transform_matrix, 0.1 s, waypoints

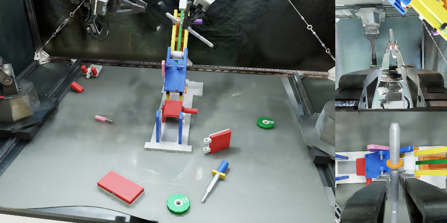R 128 -23 286, 1 54 -84, 100 0 1, 9. L 118 95 331, 4 -96 -28, 100 3 4, 28. Camera -745 -87 587, 82 11 -56, 13 -99 0
right matrix: -0.001 1.000 0.009 0.128 0.843 -0.004 0.538 -0.023 0.538 0.008 -0.843 0.286; gripper: 0.009
left matrix: 0.027 0.999 0.037 0.118 0.280 0.027 -0.960 0.095 -0.960 0.037 -0.279 0.331; gripper: 0.028

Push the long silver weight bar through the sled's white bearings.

right matrix: 0.003 1.000 0.003 0.126 0.842 -0.004 0.539 -0.020 0.539 0.001 -0.842 0.286; gripper: 0.000
left matrix: 0.004 1.000 0.005 0.127 0.291 0.004 -0.957 0.066 -0.957 0.005 -0.291 0.312
